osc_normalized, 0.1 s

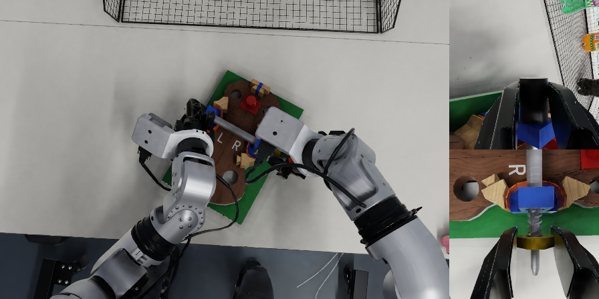R 328 -78 75, 14 49 -86, 96 -30 -2, 28. L 369 72 80, 77 24 -59, 64 -22 74, 22. Camera 144 -33 823, 22 5 -97, 21 -98 0

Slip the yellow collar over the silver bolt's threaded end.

[0.004, 0.012, 0.000, 0.000, 0.000, 0.000, 0.61, 0.000, 0.000, 0.000, 0.000, 0.000, 0.000, 0.75]
